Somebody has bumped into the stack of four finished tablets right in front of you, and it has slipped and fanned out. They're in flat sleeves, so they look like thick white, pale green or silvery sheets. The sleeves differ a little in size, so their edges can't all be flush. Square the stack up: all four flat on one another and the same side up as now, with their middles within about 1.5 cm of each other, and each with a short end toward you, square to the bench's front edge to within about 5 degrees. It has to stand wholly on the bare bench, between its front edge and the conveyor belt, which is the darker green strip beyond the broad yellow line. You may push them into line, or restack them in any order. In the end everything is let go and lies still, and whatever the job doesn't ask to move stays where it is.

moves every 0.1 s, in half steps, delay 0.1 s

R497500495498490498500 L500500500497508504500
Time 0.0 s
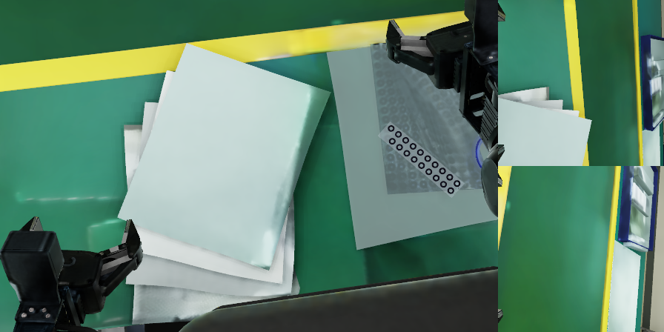C581 R551690333480558579597498525107e578655210 L444693267504560580600498496107e441630144

R493498491495482493500 L500498502495518505500
R490494482494474489490 L497492506493528509490e414498520
R483490477494466487490e581478526 L495490507490534511490e401496528
R480490469492464487482e585472527 L492486511492536513482
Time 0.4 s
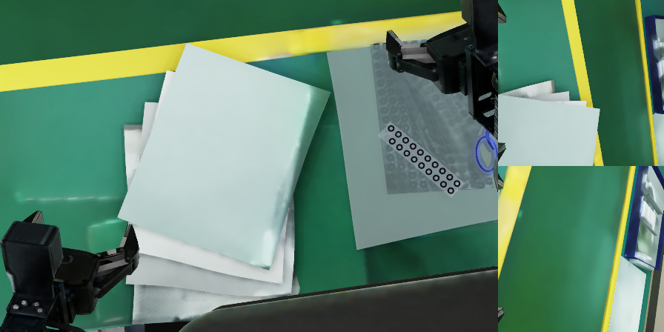C581 R548690329470563572590495543099e586653212 L444693267515566574598502478099e430629147

R481490463492464485488 L494482513492534511488
R472488455492464485480 L494482513490536511480
R469488449492462485486 L491480517492536513486
R468484447492462487477 L489480519492536513477
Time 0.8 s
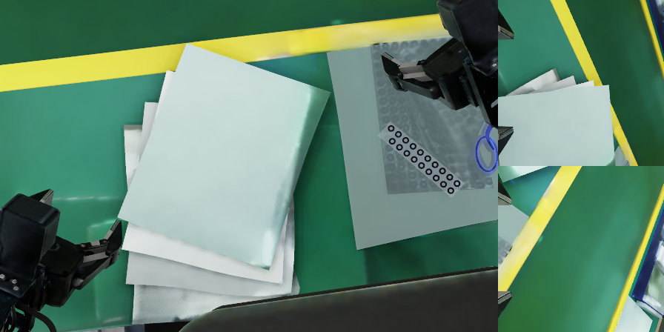C581 R543688319460571558575490565076e600648217 L443690268528573563588507453077e413628156

R468486445492464487484 L491480517492536511484
R464486442492464487476 L489478517492534511475
R464486440492464487483 L490480515490534513483
R464484442492464487476 L489480517490536513476
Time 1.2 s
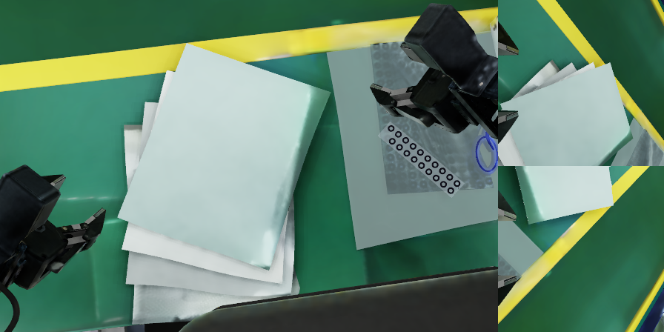C581 R536686307454579541555489583049e609641224 L442687271537579549573508432049e399624168

R466484442492462487483 L491482517492536513483
R468484447494462487477 L490486515492534513477
R472486455494466487485 L492488511490532511484
R481490475497478491491 L493490509495520507491
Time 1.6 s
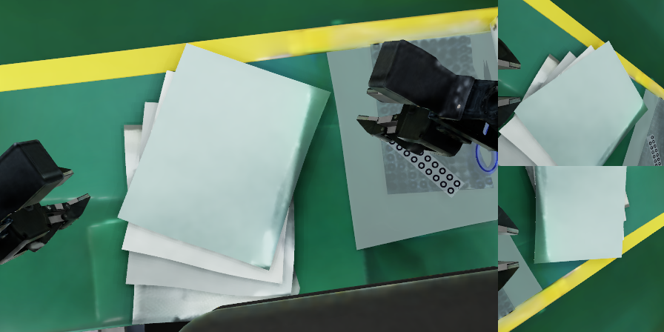C581 R529684294453585523531492595022e614635233 L441684273541585533553507415022e388618181

R485490482499480494488 L495492509495520505488
R485492476495478491489 L497494504493522505489
R487492480495480491493 L493492509495520507493
R491492491499486496500 L497496506497512506500
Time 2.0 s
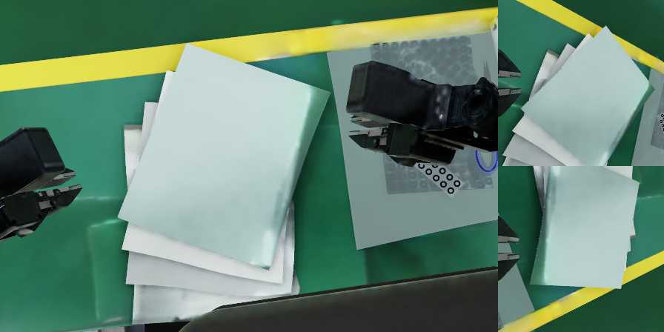C581 R526683289455588513517494598010e614632241 L440682274541588523540505408010e383612189

R493494493499486496500 L497496506497512506500
R494496489497484493500 L498498502495516505500
R493494491499484494500 L495496505495516505500
R495494493499486494500 L495496503495514503500
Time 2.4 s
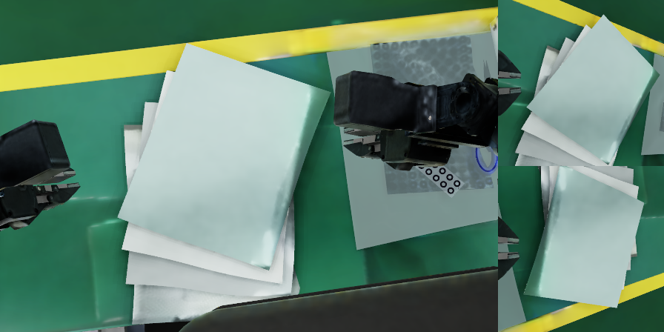C581 R525682287457590507506495600009e614629247 L440682274540590516530503405010e381610195

R497496495499488496500 L497496506497512504500
R497498495495480493490 L495498503495520507490
R497498493492470489490 L498498502491532509490
R499496504497480491500 L497498506495520505500
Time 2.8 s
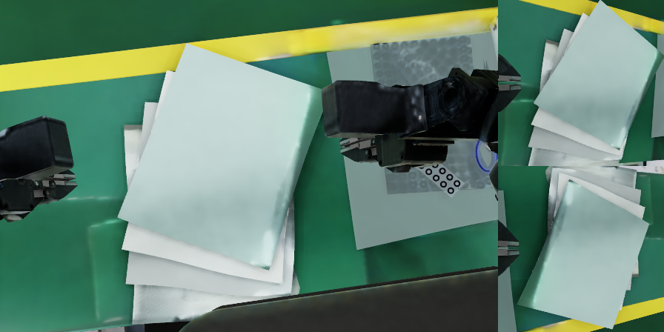C581 R523682284461592495490501600000e614625252 L439681274538592505514499401000e380609199

R501496510503494496500 L501498508
hold
hold
hold
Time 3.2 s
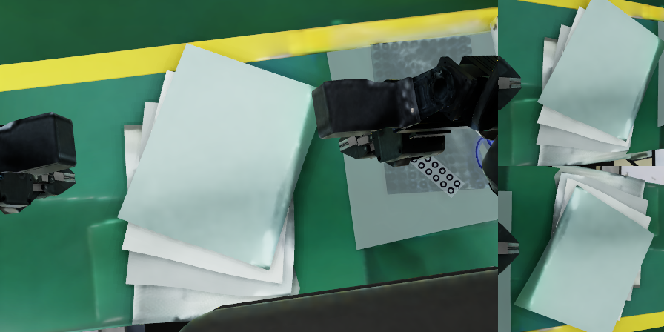C581 R523681285463593495487500599000e613623255 L439681275537593504512500401000e381612202

hold
R501516494 L506516517501508504500
R500532488500498502500 L513532536501518508500
R501540482497496504500 L520534541499520506500
R502538484 L518530543501518506500
R502534484500498502500 L514528543501518506500
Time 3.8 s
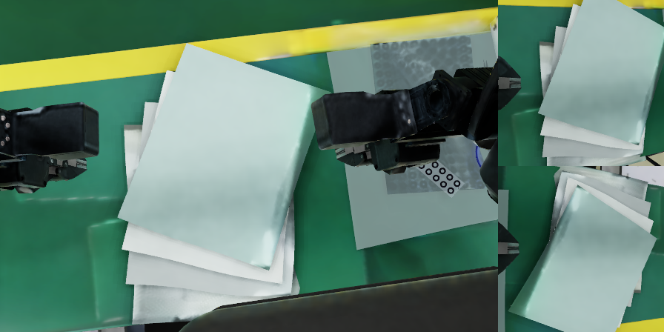C581 R523687283461592495486500599000e614624252 L441688282532595500499501400000e386620209

R500532484 L514528541501520506500
R505538482498498502500 L514530544501520506500
R503540482497496504500 L515532547501522506500
R503540482 L515532549501522508500
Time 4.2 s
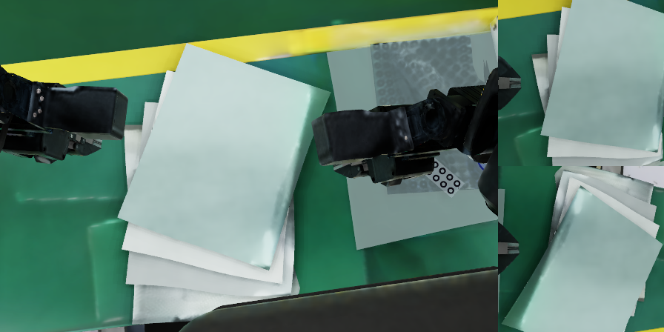C581 R523694280459591493483499599000e615626250 L444694291527596496483501401000e391626218

R503540482498498502500 L513532546501520508500
R499548482498496502500 L518542545503520509500
R498556484500496502500 L520552543502520510500
R496542485 L518538527499514508500
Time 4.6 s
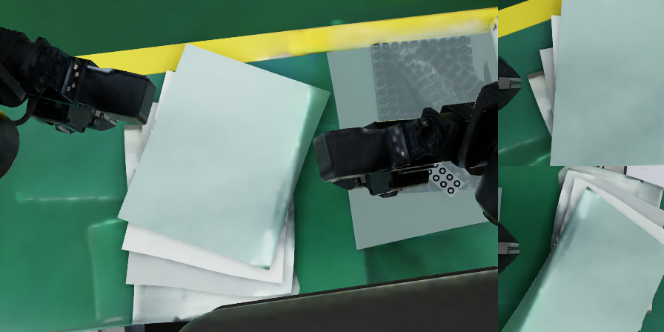C581 R523703278458590493481499598000e614628247 L448703300520598494468501405000e398631227

R493540491499500494500 L519536511499504508500
R484546500502500488500 L518544505502500510500
R473546502503500478500 L524550489503500509500
R469542507505500468500 L521548483503500507500
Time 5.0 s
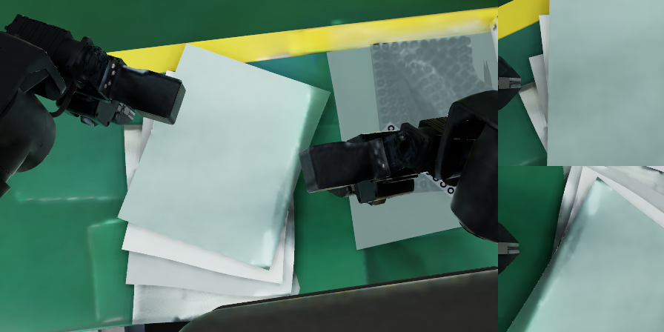C581 R523713278468595494482500598000e608632249 L451711302513599496467500406000e404634231

R460522508503496482500 L521534481
R460508508 L523520483
R478504511 L520508491
R483500506 L519502493
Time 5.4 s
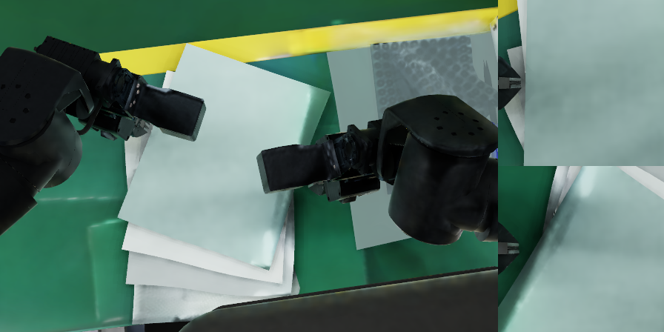C581 R516716279476597495481500598000e598637254 L455716299511599496467500406000e407637230

R485500504 L517500492
R483500506 L517502492
R488494502 L515498492
R490488502 L513492492
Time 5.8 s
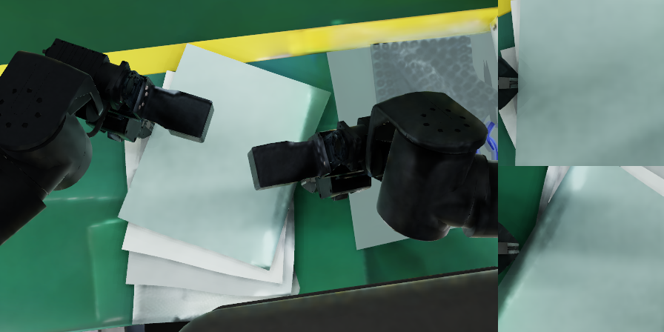C581 R515717280477597494481501598000e596637255 L456715299510599497468500405000e407638230

R488484498 L511488481498498498500
R484480496 L506488473498494498500
R483486489 L502494458499492496500
R482490487 L500498447499488494500
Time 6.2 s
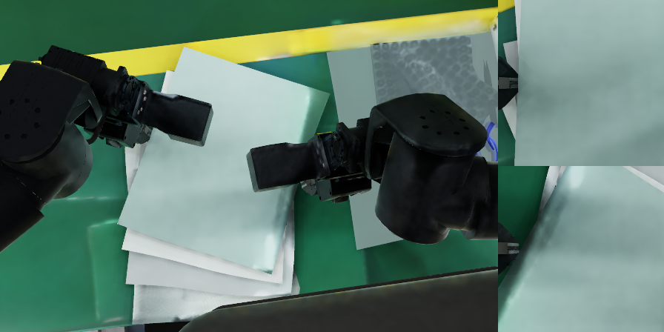C581 R515715278477597494481502598000e596637255 L455714295511599497472500404000e406637227

R482494485 L503502452497490495500
R482496487 L506502462497494495500
R485504494 L509506481
R484508498 L509512491
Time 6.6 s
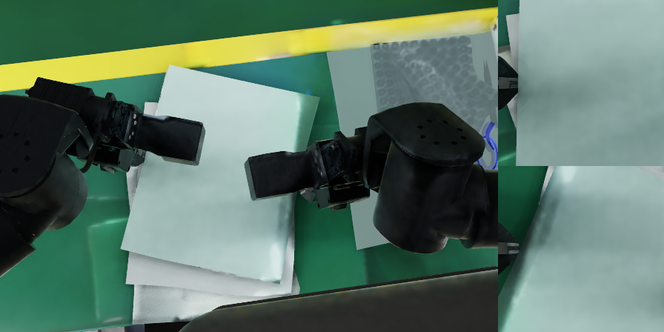C581 R514716276477597494481501598000e597638255 L454715288512599497479500402000e403637222

R505504495 L492508499
R526496490 L471502504
R523510493498496514500 L473510504
R512526498494494525500 L483518504
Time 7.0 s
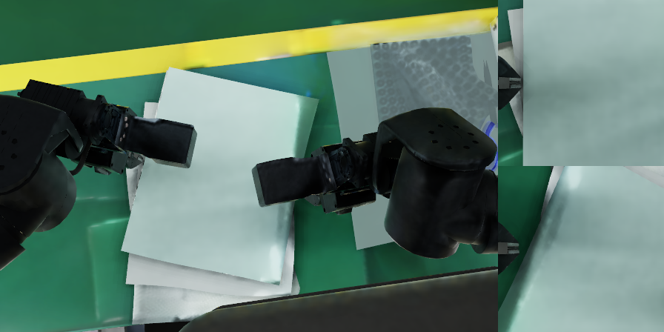C581 R515716275471596494478500598000e600637252 L450716289513599497478500403000e402637221

R506524501496498516500 L507516497
R499514504 L517510492
R479502503 L519506493
R477500505 L517502492
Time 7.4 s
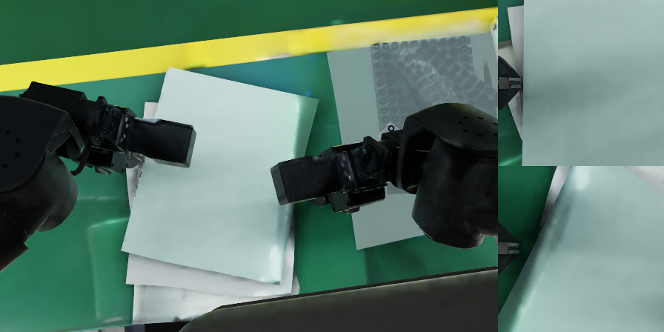C581 R515720276465593492477500597000e603637249 L453718289513599497478500402000e403638221

R479500505 L519500493
R479500505 L523500493
R486492502 L521494493
R488484502 L520488491
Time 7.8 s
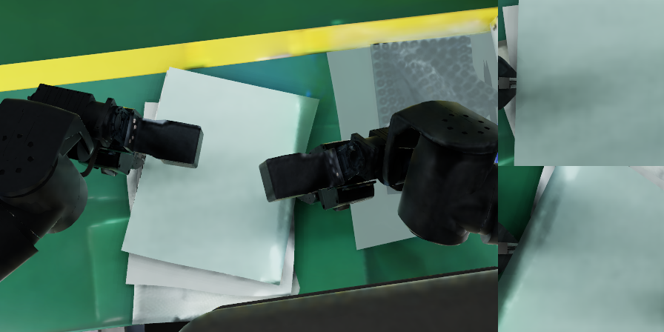C581 R514721276466594491478501598000e601638250 L453718288512599497479500402000e404639221

R484478496502498500500 L515486480500498498500
R479474493 L511484469500494498500
R474480482504498499500 L505490452498490498500
R475488478505498497500 L496496445500486500500
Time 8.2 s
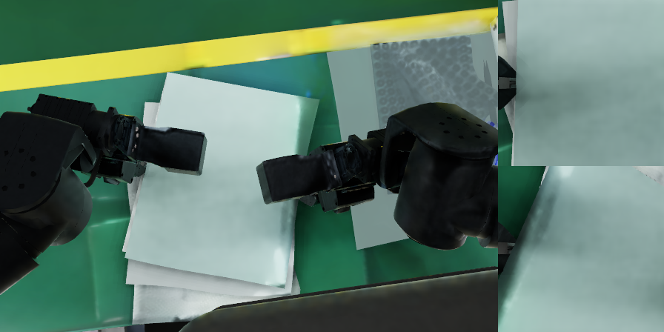C581 R514718275470595493479501598000e600638251 L454716283512599498484500401000e403638218

R476490482 L500500460500492500500
R479492489502498500500 L504500470498494498500
R479494491502498498500 L506500473500492498500
R479502491 L505508481
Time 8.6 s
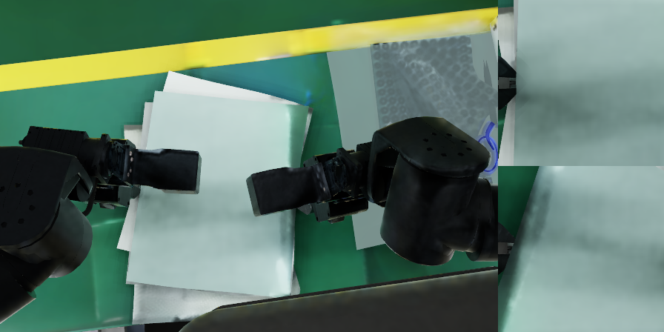C581 R512718272473596494479501598000e597639251 L452716277511599499492500400000e401638213

R482508497 L510516489
R492504499 L503510496
R501498496 L495506495
R507496497 L491506495
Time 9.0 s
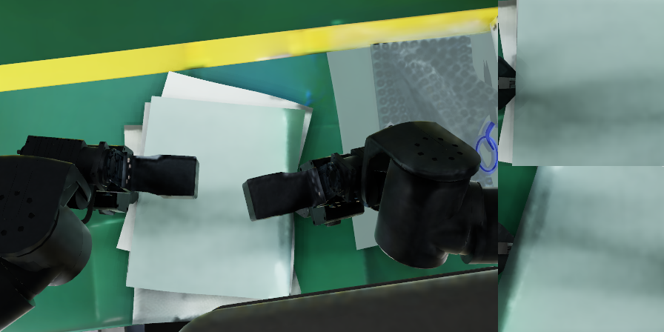C581 R512720272473596494478500597000e597640251 L452717276512599500492501400000e401638211

R510498498 L486506496
R514500498 L482506495
R512500498 L481504495
R512500498 L481504495
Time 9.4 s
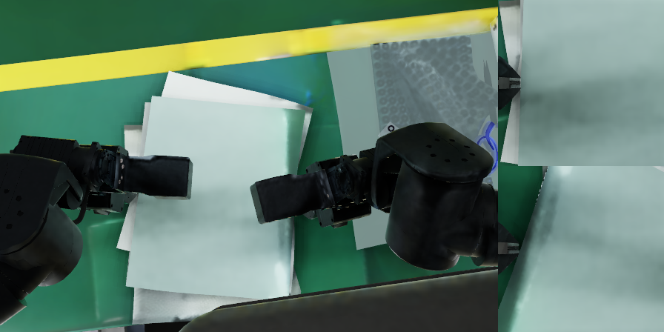C581 R514719271472596494477500597000e599639250 L450717276512599500491501400000e399637210

R510498499 L484504498
R504500499 L490504497
L496502499
L498500500
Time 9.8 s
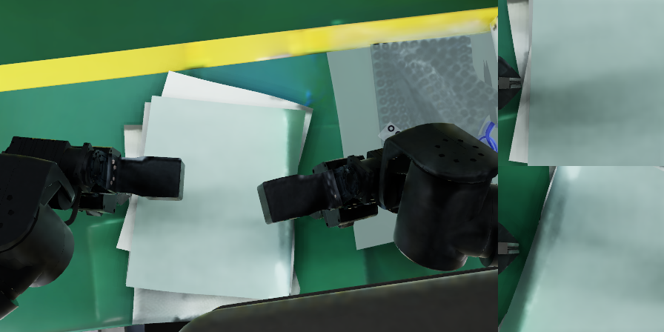C581 R516719271472596494477500597000e601638250 L448718276512599499492500400000e398636210

hold
R502500529499498508500 L500502500499512496500
R503500559496498514500 L500504502497524491500
R515502559499502508500 L493502507499518494500
R503500531501502506500 L495500507501512496500
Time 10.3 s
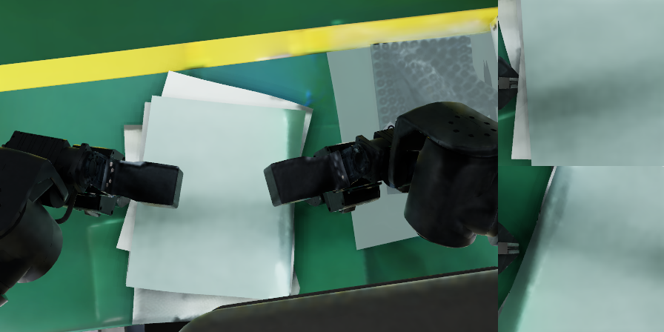C581 R516719279466594492476500597000e602637250 L448719276516599496480499402000e397635211

R491502503499498508500 L502500502501514494500
R488502498 L508500501501508496500
R486502500 L512500504
R478500499 L520500503
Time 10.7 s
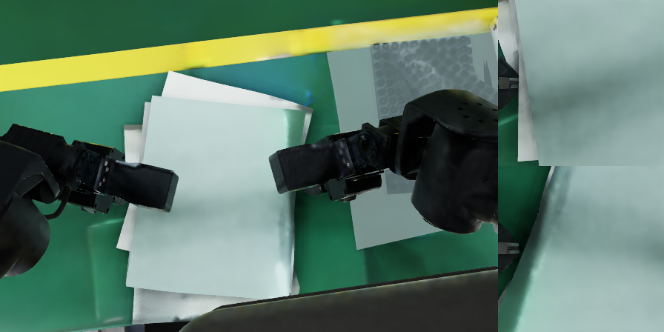C581 R514720279463592491476500597000e602637251 L449719276518598496475500403000e397634212

R474498498 L524500502
R480494499 L523496497
R482486499 L521492497
R481482495 L519488483499498496500
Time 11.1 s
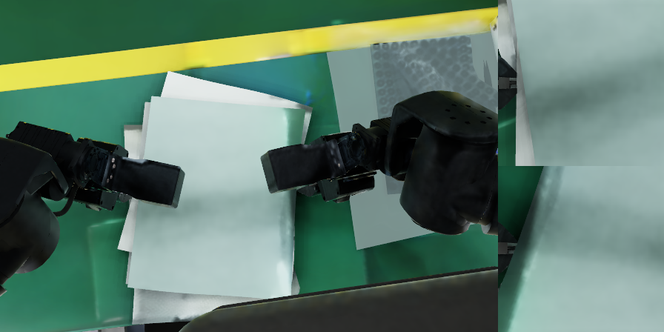C581 R513721279465593491477501597000e600637251 L450719277517598495476500403000e397635211

R479480493502494502500 L517486470501492496500
R475482488502492498500 L517490452501486496500
R474486486503490496500 L517494442501482496500
R473488488502492500500 L514496458499490496500
